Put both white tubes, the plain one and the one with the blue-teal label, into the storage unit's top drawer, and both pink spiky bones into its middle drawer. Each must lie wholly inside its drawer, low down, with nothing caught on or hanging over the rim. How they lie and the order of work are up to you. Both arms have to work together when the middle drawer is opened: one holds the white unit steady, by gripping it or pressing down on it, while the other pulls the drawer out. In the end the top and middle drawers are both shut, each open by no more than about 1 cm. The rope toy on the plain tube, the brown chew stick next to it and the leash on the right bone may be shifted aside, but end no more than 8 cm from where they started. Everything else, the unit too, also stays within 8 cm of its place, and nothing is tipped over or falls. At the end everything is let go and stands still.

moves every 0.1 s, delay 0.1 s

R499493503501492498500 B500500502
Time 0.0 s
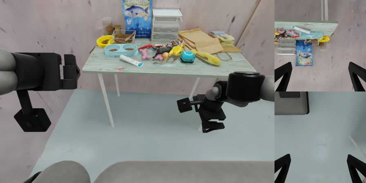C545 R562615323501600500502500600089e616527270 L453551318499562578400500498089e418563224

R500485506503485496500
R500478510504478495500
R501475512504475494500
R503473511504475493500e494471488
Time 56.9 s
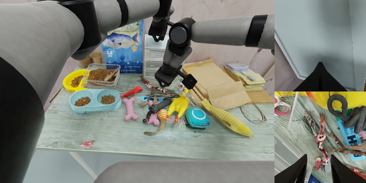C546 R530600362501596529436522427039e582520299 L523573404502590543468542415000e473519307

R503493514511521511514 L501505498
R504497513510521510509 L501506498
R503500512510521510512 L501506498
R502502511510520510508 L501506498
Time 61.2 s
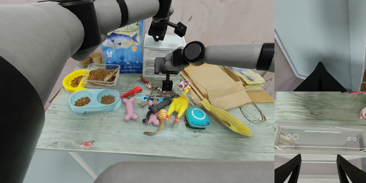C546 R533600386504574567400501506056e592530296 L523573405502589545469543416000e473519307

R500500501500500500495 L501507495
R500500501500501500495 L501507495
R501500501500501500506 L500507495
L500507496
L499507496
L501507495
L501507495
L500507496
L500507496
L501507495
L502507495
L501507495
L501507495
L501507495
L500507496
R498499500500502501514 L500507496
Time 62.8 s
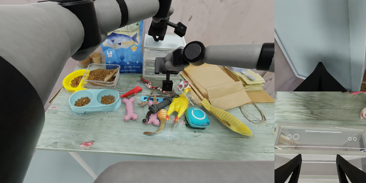C546 R533600386505574567400501506055e592530296 L523573405502589545469543416000e473519307

R496498498500503501510 L501507495
R493497499501504501527 L502507495
R490496500501504501521 L501507495
R489496500500502501513 L501507495
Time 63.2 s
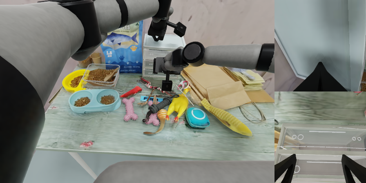C546 R534600386509574567401502512077e592530296 L522573406502589545469543415000e473519307

R489497500 L502507494
R494499502 L502507494
R499500504 L502507495
R499499506 L501507495
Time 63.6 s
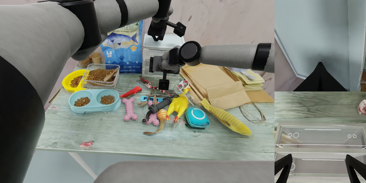C546 R532599387509574567401501513084e590531297 L522573406502589545469543415000e473519307

R498500505 L501507495
R497501503 L502507494
R497501500 L501507495
R497501499 L501507495
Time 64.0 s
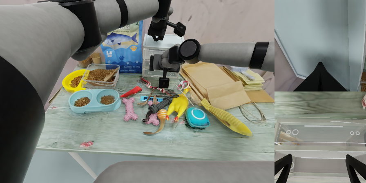C546 R532599389510574567401501513085e589531298 L522573406502589545469543415000e473519307

R497501499 L501507495
R497501499 L501507495
R497501499 L501507495
R497501499 L501507495
R498501499 L501507495
L501507495
L501507495
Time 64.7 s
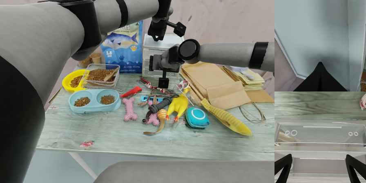C546 R531599389509574567401501512085e589531298 L522573406502589545469543415000e473519307

L502507494
L502507494
L501507495
R499500500 L501507495
R497501500 L501507495
R496501500500501500495 L501507495
R497501500500502500495 L501507495
R499500501500502500492 L501507495
R501499501501501500492 L501507495
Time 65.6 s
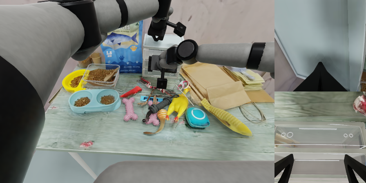C546 R529600389508574566401500512079e589532298 L522573406502589545469543415000e473519307

R502499501501501500492 L501507495
R501499501501501500492 L502507495
R501500501501501500492 L501507495
R500500500500500500492 L502507494
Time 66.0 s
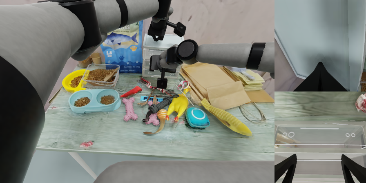C546 R530600389509574566401500513070e589532298 L522573406502589545469543415000e473519307

R499500500500500500495 L502507494
R500500501500500500495 L501507495
R500500500500500500506 L501507495
L501507495
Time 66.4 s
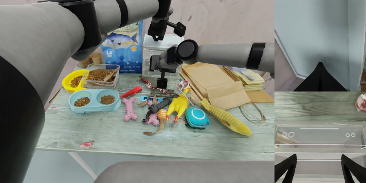C546 R530600389509574566401500513070e589532298 L522573406502589545469543415000e473519307

L501507495
L502507495
L502507494
L502507494
L501507495
L501507495
L501507495
L501507495
L501507495
L501507495
L501507495
R499500495 L502507495
R498500489 L501507495
R497499479 L502507494
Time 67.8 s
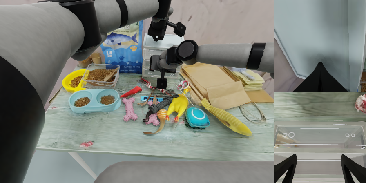C546 R530600388509574566401500514070e589532298 L522573406502589545469543415000e473519307

R496500472 L502507494
R495500468 L501507495
R495500467 L501507495
R495500466 L501507495
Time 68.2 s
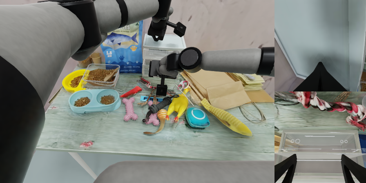C546 R529600377510574567401500514070e593530295 L522573406502589545469543415000e473519307

R495500467 L501507495
R495500469 L501507495
R496500470 L501507495
R497500482 L501507495
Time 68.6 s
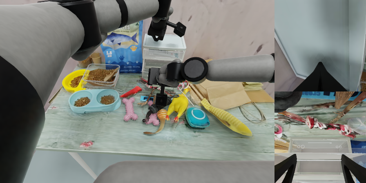C546 R527600365510574566401500515070e596528291 L522573406502589545469543415000e473519307

R499499494 L501507495
L501507495
L501507495
R499501498 L501507495
R499501498 L501507495
L501507495
L501507495
L501507495
L501507495
L501507495
L501507495
L501507495
